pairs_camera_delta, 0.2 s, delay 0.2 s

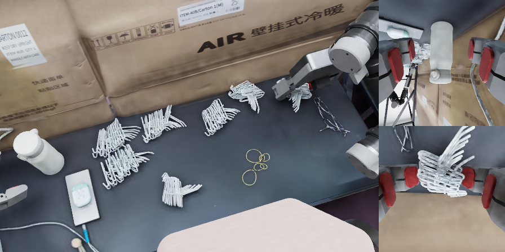R 315 -107 990, -5 21 98, -96 27 -11, 61. L -447 119 824, 62 -31 72, -68 -67 29, 106. Camera 897, 0 -40 -92

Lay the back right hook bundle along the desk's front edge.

R: position x=-3 y=+4 z=-2 rotation rx=-0.4 ry=-0.9 rz=-2.2 grip=-50 | L: position x=+0 y=+0 z=+0
